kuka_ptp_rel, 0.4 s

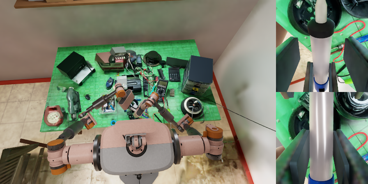R joints 129 -94 -130 -96 28 106 -2, 359 -19 124, 20 28 -94, 82 -58 1, 19. L joints -126 -96 150 -90 -47 100 -127, 388 22 136, -20 -28 -94, 82 -57 0, 40. Camera -107 -1 1353, 46 -3 -88, -7 -100 0

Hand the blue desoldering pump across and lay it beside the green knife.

R: GRIP(0.0)
L: PTP_REL {A1 0.70, A2 -0.10, A3 0.29, A4 0.80, A5 0.89, A6 -0.63, A7 -0.02}
L: GRIP(0.0)
